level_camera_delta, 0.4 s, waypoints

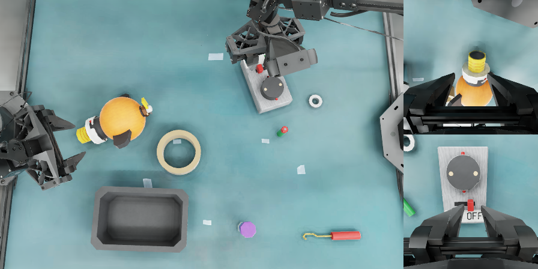R 139 720 307, 5 97 -24, -95 -2 -31, 27. L -249 707 132, 36 89 29, -37 -15 92, 52. Camera 781, 2 98 20, 100 -2 0

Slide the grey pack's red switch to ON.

R504509499498500497499 L496504504502499503499
